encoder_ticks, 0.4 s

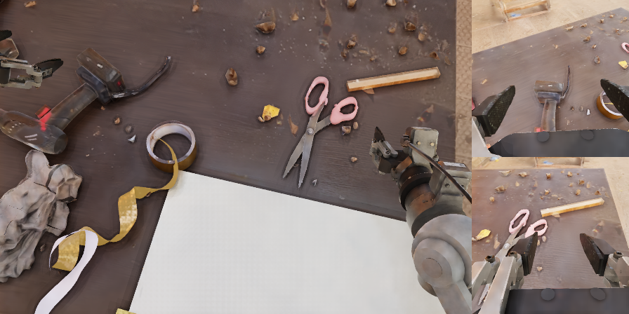R joints -51 58 4 117 58 -41 40, 573 -132 127, 83 15 -54, 14 -99 -5, 55. L joints 97 -11 -69 -98 -67 34 26, 541 464 262, 76 -29 -58, -36 -93 0, 100. Camera 100 58 922, 43 8 -90, 19 -98 0
1463,2709,2090,3375,2707,1578,2502,55,3150,1918,1266,935,1280,2440,2348,100

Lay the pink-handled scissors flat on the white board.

1912,2835,1763,3112,3324,1675,3055,54,3150,1918,1266,935,1280,2440,2348,100
